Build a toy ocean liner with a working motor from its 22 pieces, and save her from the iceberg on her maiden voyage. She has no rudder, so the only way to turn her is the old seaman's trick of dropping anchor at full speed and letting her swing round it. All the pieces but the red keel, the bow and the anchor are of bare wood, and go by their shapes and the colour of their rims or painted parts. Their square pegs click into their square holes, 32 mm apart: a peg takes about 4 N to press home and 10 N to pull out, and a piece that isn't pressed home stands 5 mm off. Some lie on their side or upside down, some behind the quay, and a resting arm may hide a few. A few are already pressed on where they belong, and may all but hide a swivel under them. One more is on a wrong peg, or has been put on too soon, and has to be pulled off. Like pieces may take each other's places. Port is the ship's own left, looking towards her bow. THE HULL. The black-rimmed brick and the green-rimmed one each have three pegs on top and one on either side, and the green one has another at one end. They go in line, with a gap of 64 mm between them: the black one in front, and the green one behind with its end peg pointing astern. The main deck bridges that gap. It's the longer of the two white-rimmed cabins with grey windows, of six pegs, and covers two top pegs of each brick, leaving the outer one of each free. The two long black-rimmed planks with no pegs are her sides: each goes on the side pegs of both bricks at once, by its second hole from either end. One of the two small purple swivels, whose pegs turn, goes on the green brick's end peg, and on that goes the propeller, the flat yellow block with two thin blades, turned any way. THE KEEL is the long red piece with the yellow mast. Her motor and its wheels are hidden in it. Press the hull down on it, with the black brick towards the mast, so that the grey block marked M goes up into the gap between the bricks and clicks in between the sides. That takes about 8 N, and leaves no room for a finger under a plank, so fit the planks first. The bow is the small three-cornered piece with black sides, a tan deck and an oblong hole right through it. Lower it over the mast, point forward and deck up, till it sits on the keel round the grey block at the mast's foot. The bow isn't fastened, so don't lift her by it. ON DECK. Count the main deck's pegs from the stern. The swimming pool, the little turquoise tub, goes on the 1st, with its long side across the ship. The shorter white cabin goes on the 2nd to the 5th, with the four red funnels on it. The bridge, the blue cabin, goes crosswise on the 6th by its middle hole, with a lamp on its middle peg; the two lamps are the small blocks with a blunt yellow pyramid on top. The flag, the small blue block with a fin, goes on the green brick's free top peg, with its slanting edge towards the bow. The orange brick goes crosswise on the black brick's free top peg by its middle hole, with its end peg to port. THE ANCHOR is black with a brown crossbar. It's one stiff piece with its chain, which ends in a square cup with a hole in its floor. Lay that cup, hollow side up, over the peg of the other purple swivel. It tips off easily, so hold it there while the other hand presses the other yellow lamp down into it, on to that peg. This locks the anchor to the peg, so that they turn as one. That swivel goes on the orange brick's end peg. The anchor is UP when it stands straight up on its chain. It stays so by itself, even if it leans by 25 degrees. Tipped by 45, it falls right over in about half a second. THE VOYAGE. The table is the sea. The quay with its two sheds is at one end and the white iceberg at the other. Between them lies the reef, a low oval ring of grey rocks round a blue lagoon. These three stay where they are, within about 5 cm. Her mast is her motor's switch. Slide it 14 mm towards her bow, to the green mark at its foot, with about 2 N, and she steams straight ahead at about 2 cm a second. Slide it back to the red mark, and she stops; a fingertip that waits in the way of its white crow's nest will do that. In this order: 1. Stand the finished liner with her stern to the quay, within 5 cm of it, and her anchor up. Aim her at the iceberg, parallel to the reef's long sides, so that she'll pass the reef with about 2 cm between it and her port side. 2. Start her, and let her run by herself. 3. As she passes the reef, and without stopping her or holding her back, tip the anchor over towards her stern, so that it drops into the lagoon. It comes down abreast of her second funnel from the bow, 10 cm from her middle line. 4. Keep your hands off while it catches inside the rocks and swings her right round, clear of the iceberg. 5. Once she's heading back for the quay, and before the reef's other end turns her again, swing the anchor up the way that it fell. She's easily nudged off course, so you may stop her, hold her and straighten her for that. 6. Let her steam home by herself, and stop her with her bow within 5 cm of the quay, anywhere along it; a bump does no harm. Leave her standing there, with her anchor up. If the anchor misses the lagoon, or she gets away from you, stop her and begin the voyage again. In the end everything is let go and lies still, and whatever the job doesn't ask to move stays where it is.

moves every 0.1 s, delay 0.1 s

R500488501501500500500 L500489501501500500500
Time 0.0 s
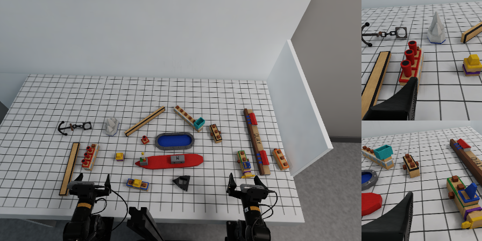C557 R571715321501531595599515494100 L419720328494535594599510503100

R499476503503500499500 L500478501503500500500
R499459506500499498500 L500461503
R498449508497498496500 L501449504
R500461510489498495500 L501455507492500499500
R502478510482498494500 L501467509485500498500
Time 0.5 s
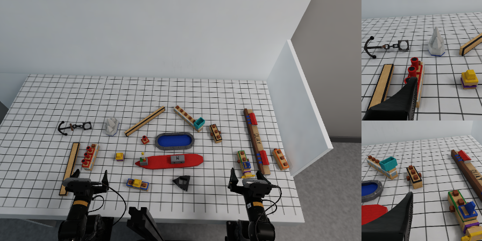C557 R570701323501532595599512495100 L419706329493533594599511503100

R504497509478499494500 L501485511480499496500
R504506508476499495500 L501497510478499496500
R505512506476499495500 L502505510477499496500
R506514505476499495500 L502509509478499497500
R507516504476499495500 L500511508479499498500
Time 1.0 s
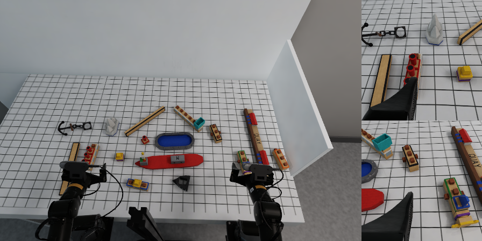C557 R572702326501561579600506494100 L420705333496560580600507500100

R508517503476499495500 L499512507479498499500
R505513509479497495476 L500512506482499498500
R502509516482495495476 L501511504484499498500
R495501527488491495487 L501507503489500499500
R489495535492487496500 L501504502493500498500
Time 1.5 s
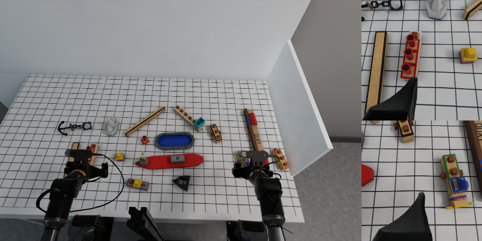C557 R573707331501581559600501496076 L420710335494578563600507500100

R485491539495485497500 L501502502495500498500
R482492540496485498500 L502501501497500499500
R478495539497485499500 L502500501
R478498539497484499500
R477499539498484499500
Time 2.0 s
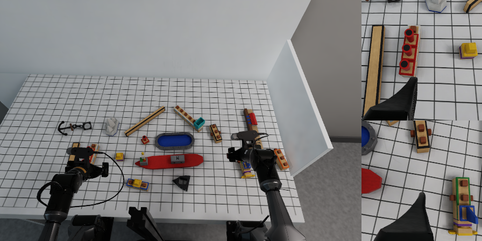C557 R567705348493585552599499516076 L420711335495580560600506500100

R476501539498484499500
R475502539498485499500
R475505538498485500500
R474507537499485500500
R474510536499485500500
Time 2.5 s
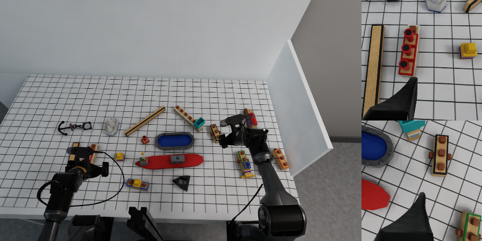C557 R558707365483587547593499535076 L420711335495580560600506500100

R473512534499485500500
R472513534499485500500
R472514533500485500500
R472517532500486500500
R473519529500487500500
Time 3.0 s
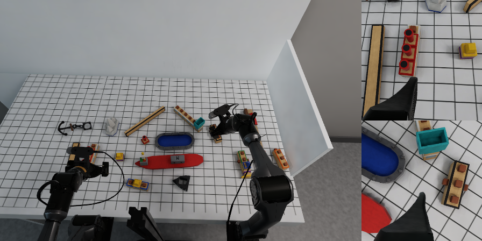C557 R548714379474587541585500553076 L420711335495580559600506500100

R475518526500488501500
R481511519501491501500
R484509515501493501500
R486508513501494500500
R487508513501494500500
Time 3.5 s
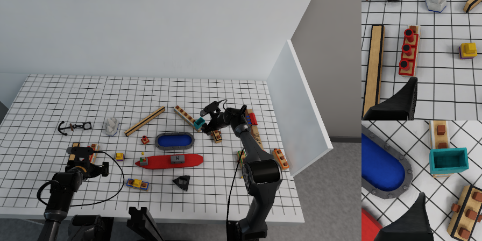C557 R541721386469588536578502563076 L420711335495580559600506500100

R488507511501495500500
R489505509501496501500
R492503507501497501500
R493503506502497501500
R493503506502497500500
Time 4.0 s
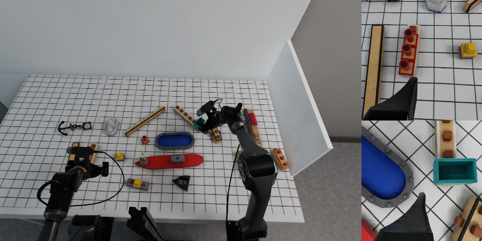C557 R538724389467588534575502566076 L420711335495580559600506500100

R493504507
R493504508
R495502506
R496499505
R497498504
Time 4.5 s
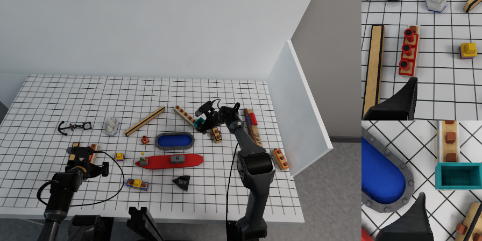C557 R536726390467588534574502567076 L420711335495580559600506500100

R498498504
R498498504
R498497504
R498497503
R498497503
R498498503
R498498503
R498498503
R498498503
R498498503
R498498503
R499498502
hold
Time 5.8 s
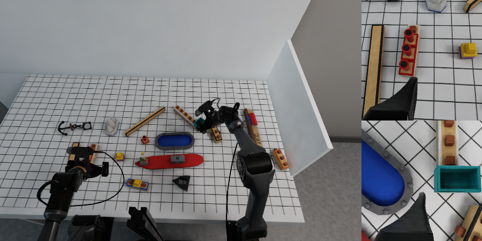C557 R536726391467587535574501567076 L420711335495580559600506500100

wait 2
R496506505501499500500
R493512510502499500500
R491517511
R491518510
R493515508
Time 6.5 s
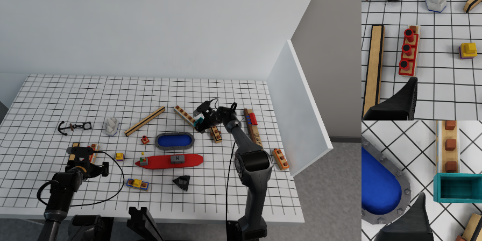C557 R534731394466587536573500568076 L420711335495580559600506500100

R494512507
R496507504
R498503502
R499500501501500500463
R500499501500500500463
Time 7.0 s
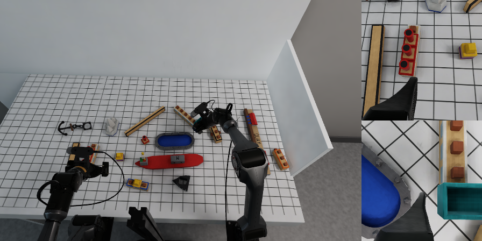C557 R532734396466587536573500568062 L420711335495580559600506500100

R500500500500501500477
R500500500500500500488
R500500499500500500489
R500500500500501500489
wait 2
R501491500
R501481500
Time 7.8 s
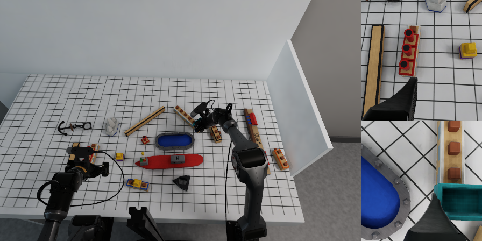C557 R532734396466587537573500568051 L420711335495580559600506500100

R502471500
R503462500
R516461497501504501490
R529463494501507501490
R534469494501509501490
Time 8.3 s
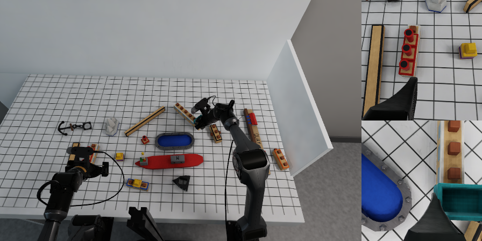C557 R535724395467587537575500567051 L420711335495580559600506500100

R540480491500510500490
R542488487500511500490
R544493484500512500490
R544495484501513500490
R543496485502513500490
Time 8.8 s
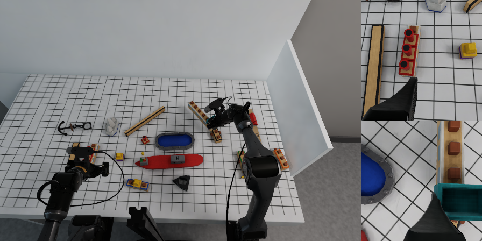C557 R551721389473588539583501555051 L420711335495580559600506500100

R542497485502513500490
R541499482503513501490
R539501480503513501490
R537502480503512501490
R536506478502512500490
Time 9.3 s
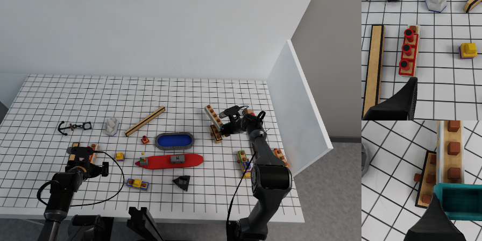C557 R566723381479587544592501540051 L420711335495580559600506500100

R535510475501511499490
R528507479502510499490
R522507484503508499490
R519508487503507500490
R513510492503505500490
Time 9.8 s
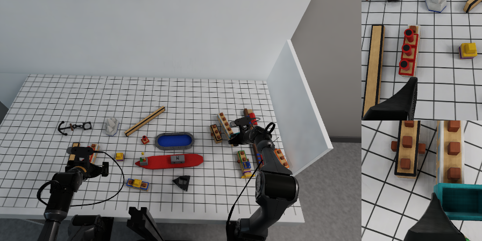C557 R576730371486588545596501529051 L420711335495580559600506500100

R508510497503503500490
R504509500503501499490
R503510501
R503508501
R502504500
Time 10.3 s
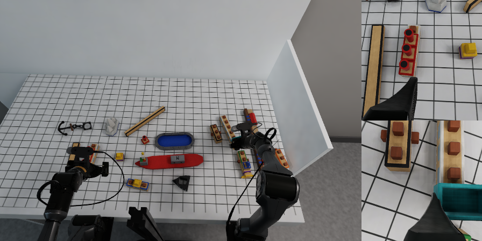C557 R578734370487587548596500527051 L420711335495580559600506500100

R502501500500501500525
R502501499500501501525
R501502498500501501517
R501502498
R502502498
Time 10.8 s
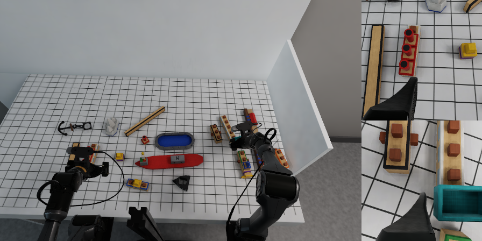C557 R578733371487586549596500527075 L420711335495580559600506500100

R502503497
R502503497
R502503497
R502503497
R503495492
R504488488
R504480485
R504476483
